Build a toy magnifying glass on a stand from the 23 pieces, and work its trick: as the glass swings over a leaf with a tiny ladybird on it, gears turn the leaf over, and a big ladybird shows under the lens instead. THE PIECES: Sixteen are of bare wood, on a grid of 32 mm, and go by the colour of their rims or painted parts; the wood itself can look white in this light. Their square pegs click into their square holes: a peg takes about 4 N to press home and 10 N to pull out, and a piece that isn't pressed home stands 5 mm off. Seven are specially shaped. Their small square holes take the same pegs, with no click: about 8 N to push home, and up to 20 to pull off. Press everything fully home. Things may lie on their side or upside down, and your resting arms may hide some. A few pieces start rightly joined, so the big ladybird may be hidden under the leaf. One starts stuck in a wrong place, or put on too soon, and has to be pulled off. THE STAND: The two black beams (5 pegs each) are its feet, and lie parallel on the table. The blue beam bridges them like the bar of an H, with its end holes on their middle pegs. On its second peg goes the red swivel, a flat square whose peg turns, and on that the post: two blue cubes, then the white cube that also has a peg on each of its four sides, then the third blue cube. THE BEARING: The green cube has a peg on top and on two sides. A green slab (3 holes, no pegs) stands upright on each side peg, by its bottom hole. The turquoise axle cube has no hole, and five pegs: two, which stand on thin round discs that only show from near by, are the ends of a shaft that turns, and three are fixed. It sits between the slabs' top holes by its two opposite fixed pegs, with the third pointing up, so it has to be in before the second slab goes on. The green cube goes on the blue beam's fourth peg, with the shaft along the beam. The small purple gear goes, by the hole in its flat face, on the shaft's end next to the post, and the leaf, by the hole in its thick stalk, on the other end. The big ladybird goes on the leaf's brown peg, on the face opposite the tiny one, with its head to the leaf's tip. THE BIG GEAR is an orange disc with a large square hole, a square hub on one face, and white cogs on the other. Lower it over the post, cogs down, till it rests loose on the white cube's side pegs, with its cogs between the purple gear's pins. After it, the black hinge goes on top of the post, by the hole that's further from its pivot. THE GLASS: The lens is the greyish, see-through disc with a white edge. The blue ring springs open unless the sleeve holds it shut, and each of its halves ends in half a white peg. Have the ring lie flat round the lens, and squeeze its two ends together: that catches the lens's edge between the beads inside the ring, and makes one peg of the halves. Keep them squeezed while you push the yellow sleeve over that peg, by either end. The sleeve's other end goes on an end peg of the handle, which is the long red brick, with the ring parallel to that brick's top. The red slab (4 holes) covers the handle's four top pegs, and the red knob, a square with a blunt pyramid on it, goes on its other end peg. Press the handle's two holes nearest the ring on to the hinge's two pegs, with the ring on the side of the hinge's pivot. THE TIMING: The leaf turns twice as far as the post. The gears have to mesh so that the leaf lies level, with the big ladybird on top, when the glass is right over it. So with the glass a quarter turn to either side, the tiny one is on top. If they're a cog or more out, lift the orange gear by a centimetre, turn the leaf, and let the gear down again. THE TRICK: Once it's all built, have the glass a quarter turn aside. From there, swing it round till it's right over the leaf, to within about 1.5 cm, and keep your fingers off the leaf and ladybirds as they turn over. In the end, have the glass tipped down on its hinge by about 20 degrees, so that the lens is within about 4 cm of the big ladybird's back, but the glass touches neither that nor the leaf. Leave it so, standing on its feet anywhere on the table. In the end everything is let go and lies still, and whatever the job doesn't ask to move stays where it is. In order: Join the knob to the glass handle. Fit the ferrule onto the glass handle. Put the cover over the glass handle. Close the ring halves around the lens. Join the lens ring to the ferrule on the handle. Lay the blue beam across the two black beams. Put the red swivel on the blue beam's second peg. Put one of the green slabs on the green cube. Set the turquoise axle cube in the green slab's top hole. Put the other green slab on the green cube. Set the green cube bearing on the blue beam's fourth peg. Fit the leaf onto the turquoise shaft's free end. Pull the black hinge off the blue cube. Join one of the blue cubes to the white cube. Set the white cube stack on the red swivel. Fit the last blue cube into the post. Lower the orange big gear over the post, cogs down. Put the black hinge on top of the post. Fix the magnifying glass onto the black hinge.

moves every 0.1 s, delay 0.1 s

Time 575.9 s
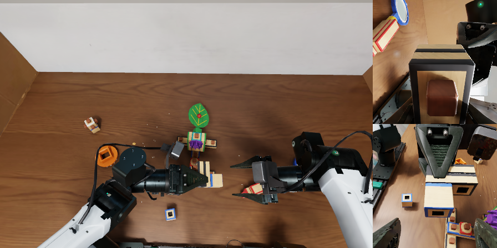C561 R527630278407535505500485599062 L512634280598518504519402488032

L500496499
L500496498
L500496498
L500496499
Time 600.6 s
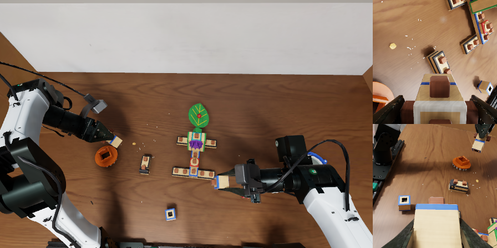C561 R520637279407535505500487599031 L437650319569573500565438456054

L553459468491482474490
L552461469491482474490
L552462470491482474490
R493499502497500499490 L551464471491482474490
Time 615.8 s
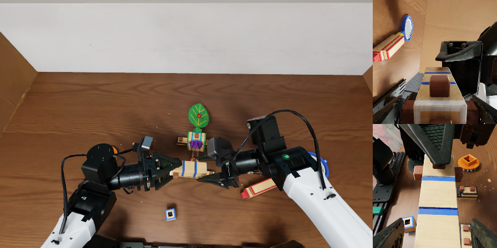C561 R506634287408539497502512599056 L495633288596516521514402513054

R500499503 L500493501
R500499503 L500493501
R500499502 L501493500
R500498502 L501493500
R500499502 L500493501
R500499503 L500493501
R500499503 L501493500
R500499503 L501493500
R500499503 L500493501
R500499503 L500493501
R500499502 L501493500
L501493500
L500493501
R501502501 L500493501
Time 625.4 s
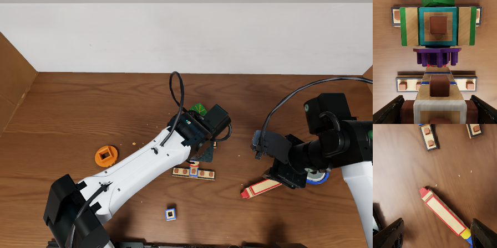C561 R550629287469594514542500591056 L505655308503596527599500488054

L500506500
L500506500
L500505499
L500503499
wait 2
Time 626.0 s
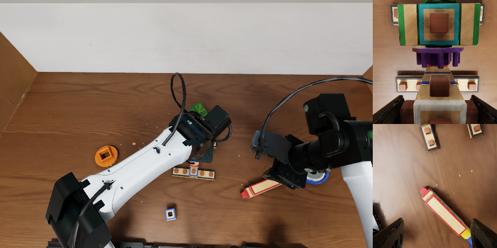C561 R550629287469594514542500591056 L505657308503596526599501488054

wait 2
L501501500
L501503500
L501504500
L500503500
L500503500
L501503500
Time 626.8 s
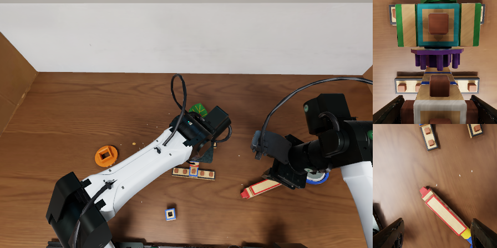C561 R550630287469594514542500591056 L505657308503596526599500488054

L500503499
L500503499
L500503499
L500503499
L500503499
L500503499
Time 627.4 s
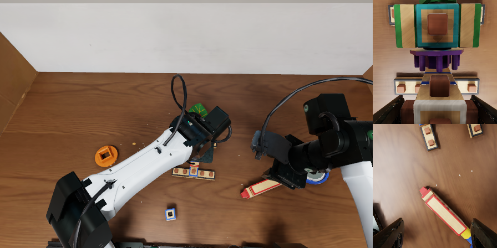C561 R550630287469594514542500591056 L505658309503596527599500488054

L499503499
L499503498
L499503499
L499503499
L499503498
L499503498
L499503498
L499503498
L499503499
L500490500501500499490
L502478502502500497490
L501469503503500495490
L501459505505500492490
L504460506506501491490
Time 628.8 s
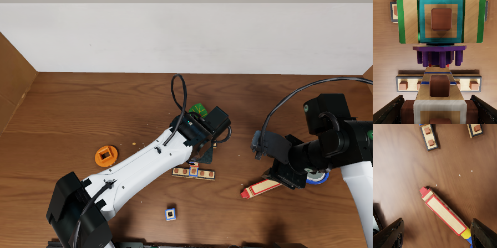C561 R550630287469594514542500591056 L505657308502597525599501488054

L504462506506501492490
L503476504504501496490
L502487502502500498490
L501493501501500500490
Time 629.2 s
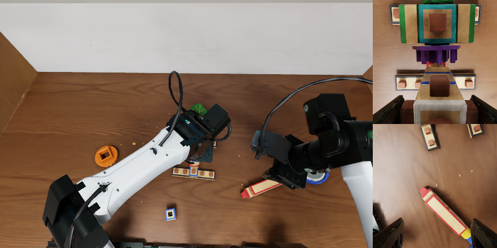C561 R550630287469594514542500591056 L505655308504596526599499488054

L501497500
L500500500500500501490
L500503500
L500505501
L500503501
L501501502
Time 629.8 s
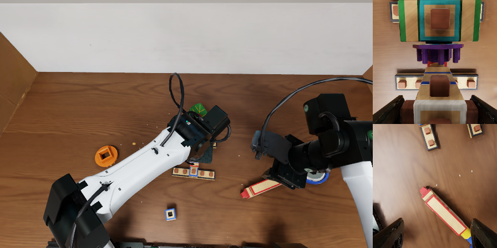C561 R550630287469594514542500591056 L505657307503597525599500489054

L501501502
L501501502
hold
L501499502
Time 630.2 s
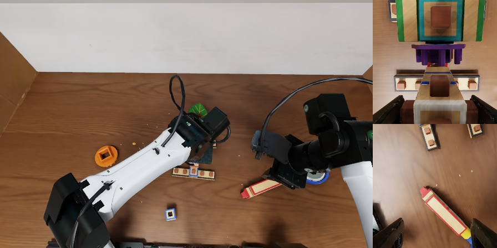C561 R550630287469594514542500591056 L505658307503597525599499489054

L501500501
hold
L500501501
L500502501
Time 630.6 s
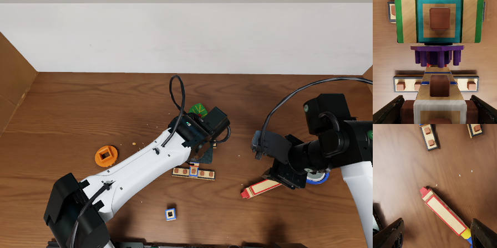C561 R550630287469594514542500591056 L505658308504597526599499489054

L500503500
L499503500
L499503499
L499503499
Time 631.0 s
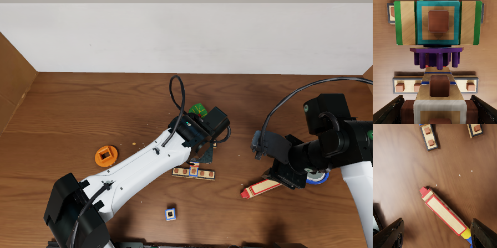C561 R550630287469594514542500591056 L505658308504596526599499489054

L499503499
L499503499
L499503499
L499503499
L499503499
L499503499
L499503499
L499503499
L499503499
L499503499
L501495501501500500490
L503486502
L501487501
L501487501501499501490
L502487502
L503487504
L504487505503500499490
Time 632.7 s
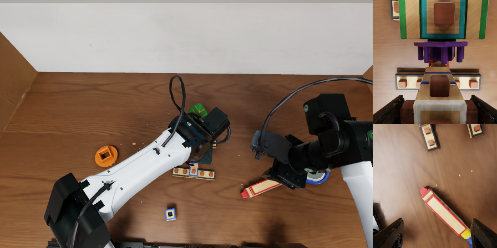C561 R550630287469594514542500591056 L504658307502597525599500490054

L504487505503500499490
L504487505
L503487505
L504487505
L504487505
L504487505
L504488505
L504487505
L504488505503500499490
L503489505503500499490
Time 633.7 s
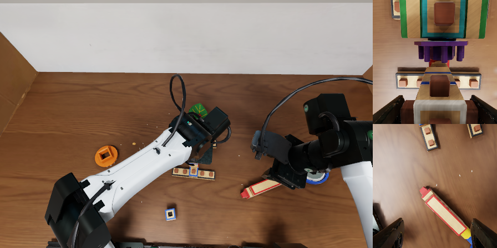C561 R550630287469594514542500591056 L504657307502597524599501490054

L503489505503500499490
L503489505503500499490
L504489505503500499490
L503489505503500499490
L503489505503500499490
L503489505503500499490
L503489505503500499490
L503489505503500499490
L503491504
L502495503
